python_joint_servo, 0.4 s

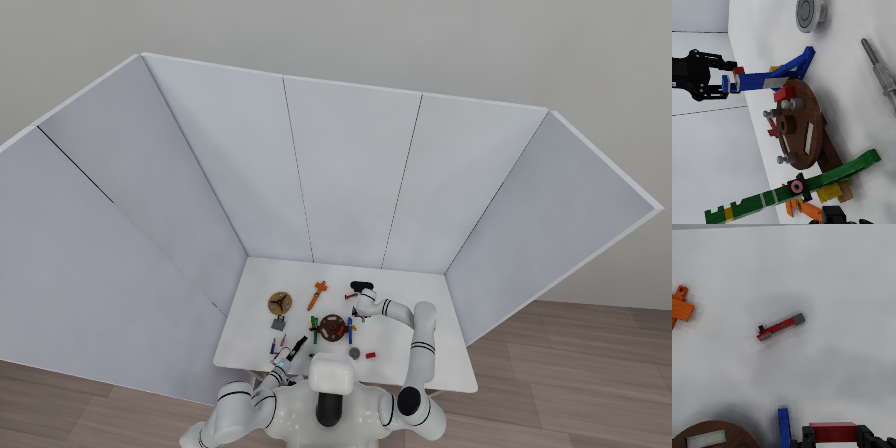R joints 68 86 -146 -77 -110 -69 -111, 391 -129 107, 19 1 -98, -9 -100 -3, 44. L joints 21 -101 143 83 149 -24 -68, 289 132 83, 80 -45 -39, -26 32 -91, 0. Camera -51 -41 1334, 63 2 -77, 2 -100 -2
right.servo_j([1.185, 1.502, -2.554, -1.346, -1.922, -1.197, -1.937])
right.gripper.move(0.044)
left.servo_j([0.363, -1.756, 2.487, 1.454, 2.602, -0.414, -1.186])
left.gripper.move(0.000)

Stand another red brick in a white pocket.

right.servo_j([1.325, 1.636, -2.528, -1.169, -1.885, -1.215, -2.000])
right.gripper.move(0.000)
